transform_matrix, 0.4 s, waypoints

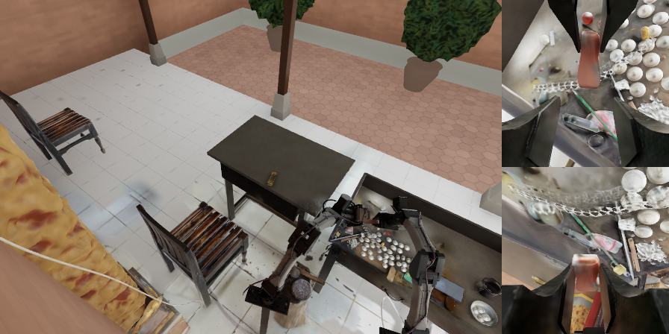R 520 -148 118, 36 20 -91, -91 -13 -39, 26. L 497 -59 143, 32 -87 -37, -90 -17 -39, 57. Camera -433 259 1379, 66 21 -72, 30 -95 0
right matrix: 0.199 -0.912 0.359 0.520 -0.971 -0.132 0.200 -0.148 -0.135 -0.389 -0.911 0.118; gripper: 0.026
left matrix: -0.277 -0.905 0.324 0.497 -0.463 -0.169 -0.870 -0.059 0.842 -0.391 -0.372 0.143; gripper: 0.057

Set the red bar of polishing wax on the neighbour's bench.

right matrix: 0.195 -0.911 0.363 0.518 -0.971 -0.129 0.199 -0.149 -0.134 -0.392 -0.910 0.121; gripper: 0.000
left matrix: -0.277 -0.907 0.317 0.496 -0.465 -0.163 -0.870 -0.059 0.841 -0.388 -0.377 0.142; gripper: 0.056
